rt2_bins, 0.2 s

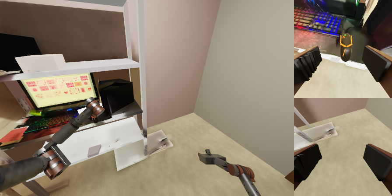R 651 -457 -239, 73 1 -68, -1 -100 -2, 72. L 778 433 95, 56 41 -72, 60 -80 1, 69. Base. Camera 147 0 565, 88 0 -47, 0 -100 -2

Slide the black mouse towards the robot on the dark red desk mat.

0 128 128 128 128 128 128 0 125 126 131 128 128 128 9 128 128 128
